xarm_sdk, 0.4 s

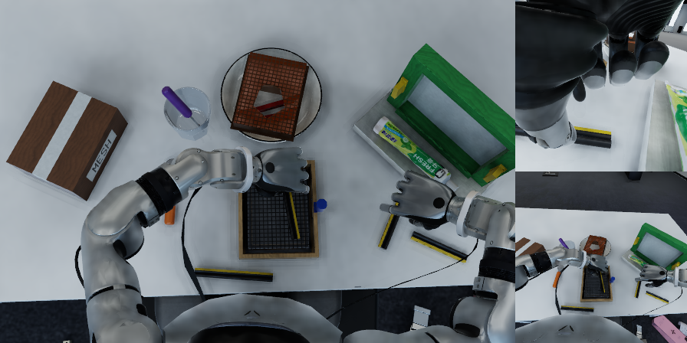R 237 -240 38, -6 9 -99, -38 -92 -6, 34, tips 5 -69 138, 4 -117 137, 13 -74 87, 27 -78 83, 40 -81 75. L 269 -47 32, -8 -8 -99, 16 -99 7, 12, tips -2 81 131, -5 108 130, 5 79 82, 19 82 79, 34 82 75. Camera 61 -6 947, 25 1 -97, 4 -100 0
right.set_servo_cartesian([237.1, -239.9, 38.4, -176.4, 5.2, -22.3])
right.set_gripper_position(343)
right.move_thumb(4.8, -69.3, 137.8)
right.move_index(3.8, -116.6, 136.6)
right.move_middle(13.1, -74.0, 87.2)
right.move_ring(26.8, -78.0, 82.6)
right.move_little(39.8, -80.9, 74.6)
left.set_servo_cartesian([269.2, -47.3, 31.7, 176.2, 5.2, 8.7])
left.set_gripper_position(124)
left.move_thumb(-2.0, 81.3, 130.7)
left.move_index(-4.5, 107.6, 130.1)
left.move_middle(5.0, 78.8, 82.1)
left.move_ring(19.4, 82.4, 79.2)
left.move_little(33.9, 82.5, 75.2)

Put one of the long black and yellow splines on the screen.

right.set_servo_cartesian([237.2, -239.8, 38.4, -176.4, 5.2, -22.2])
right.set_gripper_position(320)
right.move_thumb(4.6, -68.7, 138.0)
right.move_index(3.6, -117.4, 136.7)
left.set_servo_cartesian([267.6, -50.5, 33.7, 176.3, 4.9, 7.9])
left.set_gripper_position(0)
left.move_thumb(-2.2, 80.7, 131.0)
left.move_index(-4.5, 107.7, 130.2)
